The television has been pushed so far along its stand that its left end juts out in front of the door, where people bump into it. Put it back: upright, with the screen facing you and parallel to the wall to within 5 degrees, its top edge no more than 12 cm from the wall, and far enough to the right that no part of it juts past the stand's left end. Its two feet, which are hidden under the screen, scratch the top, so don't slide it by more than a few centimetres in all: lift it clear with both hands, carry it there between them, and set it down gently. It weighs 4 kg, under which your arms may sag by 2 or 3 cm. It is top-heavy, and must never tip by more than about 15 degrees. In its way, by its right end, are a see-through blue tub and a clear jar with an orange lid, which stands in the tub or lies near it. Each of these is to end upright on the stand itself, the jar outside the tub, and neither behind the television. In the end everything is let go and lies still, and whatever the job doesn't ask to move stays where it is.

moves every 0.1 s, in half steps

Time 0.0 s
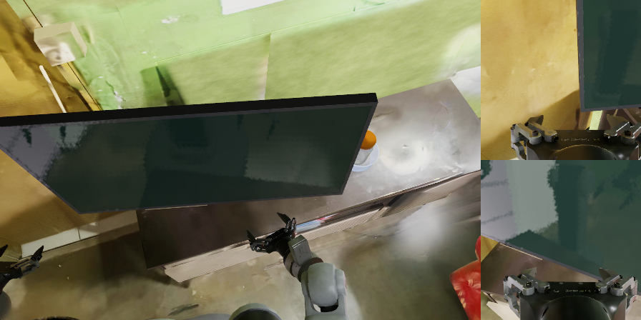C563 R518768336458558570587502550102e551728194 L351767318502558581600499498102e351716166

R511502505
R522502507500504500500
R544504516500508500500
R558506520500508500500e536480511
R571508523499510497500e546474512
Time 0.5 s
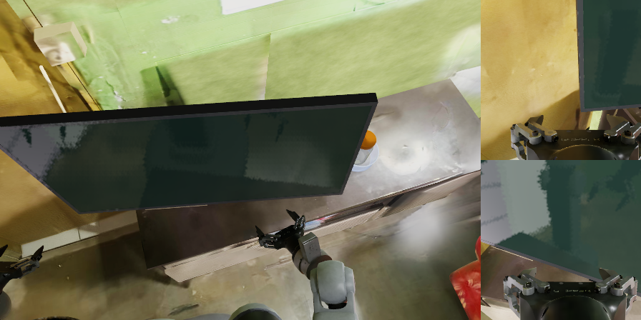C563 R526768339461557572589502546102e554727196 L351767318502558581600499498102e351716166

R574514520498510496500
R567510521498510499500
R571508523500510500500
R572506524500510500500e534484517
R576508526500510500500e541478518
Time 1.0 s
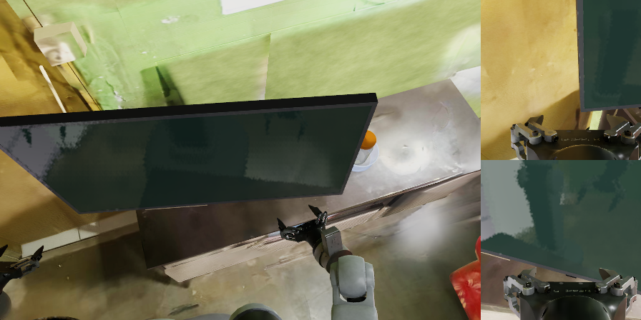C563 R543770345467558575592502538102e561725199 L351767318502558581600499498102e351716166

R551510513499506497500
R553508514499508497500
R561506519498510499500
R576508526498510499500e534482521
R550506517500506500500e534474514
